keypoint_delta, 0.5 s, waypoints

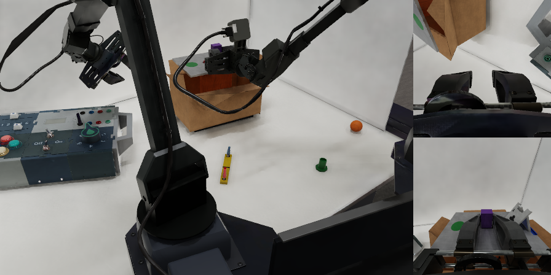R 32 378 983, -43 5 90, 90 0 43, 25. L -213 398 894, 31 65 70, -67 67 -32, 29. Camera 586, 0 56 83, 100 0 0

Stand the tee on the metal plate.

R501501501486499495515499507 L500500500503497502497503499
